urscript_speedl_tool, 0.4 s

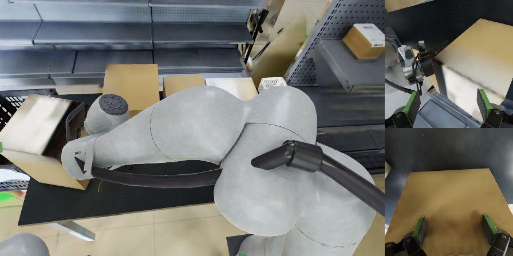R -305 724 357, -46 89 6, -14 -1 -99, 88. L -426 513 243, 61 70 36, -78 62 11, 88. Camera 862, 8 83 55, 99 -10 0

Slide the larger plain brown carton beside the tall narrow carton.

speedl(in_tool([-0.001, 0.000, 0.000, 0.00, 0.00, 0.00]), a=5) # right
rq_move(0) # right
speedl(in_tool([-0.002, 0.000, 0.001, 0.00, 0.00, 0.00]), a=5) # left
rq_move(0) # left
